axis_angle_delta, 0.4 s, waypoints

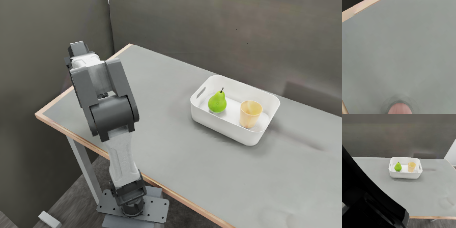R 282 207 95, 44 32 -84, 59 -81 0, 41. Camera -315 -168 721, 69 13 -71, 18 -98 0

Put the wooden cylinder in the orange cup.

position: 1.6 -4.1 10.6; rotation: 0.13 -0.28 -0.95 8.7; gripper: 0.0
